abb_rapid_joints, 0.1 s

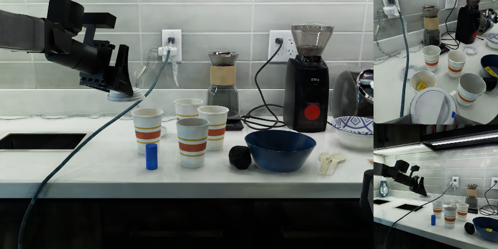R joints 21 97 87 -13 19 8, 488 132 200, 93 0 -37, 0 -100 0, 67. Camera -123 -501 374, 78 56 -28, 58 -81 0
MoveAbsJ [20.8,96.8,86.8,-13.3,19.3,8.1], vmax, fine, tool0;
g_MoveTo 67.5;

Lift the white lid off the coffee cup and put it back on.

MoveAbsJ [14.7,97.8,86.0,-10.2,12.9,4.3], vmax, fine, tool0;
g_MoveTo 63.2;
